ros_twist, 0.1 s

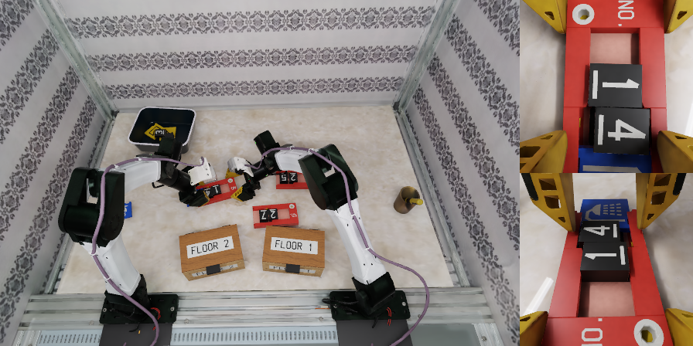R 373 73 16, -25 87 -43, 96 28 0, 70. L 350 161 29, 16 -50 -85, -96 -29 -1, 55. Camera -167 -41 893, 56 2 -83, -1 -100 -3

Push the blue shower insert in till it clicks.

right_twist: {linear: {x: 0.000, y: 0.000, z: 0.000}, angular: {x: 0.00, y: 0.00, z: 0.00}}
right_gripper: {position: 0.059}
left_twist: {linear: {x: 0.000, y: 0.000, z: 0.000}, angular: {x: 0.00, y: 0.04, z: 0.01}}
left_gripper: {position: 0.056}
